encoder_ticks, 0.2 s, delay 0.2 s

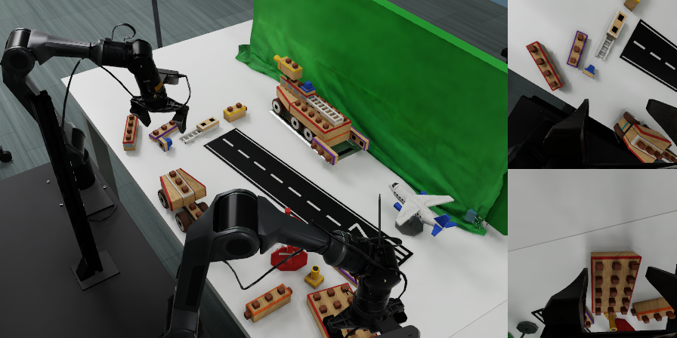R joints -33 105 -71 0 61 70, 283 -483 62, 0 0 -100, -97 25 0, 99. L joints -23 73 -53 8 66 -60, 231 233 136, 18 4 -98, 58 -81 7, 99. Camera -192 -832 994, 41 62 -67, 84 -55 0
1669,3244,1242,2047,2742,2849,99,1788,2880,1443,2137,2795,1364,99

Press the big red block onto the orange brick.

1668,3253,1254,2045,2723,2852,100,1788,2880,1443,2137,2795,1364,100
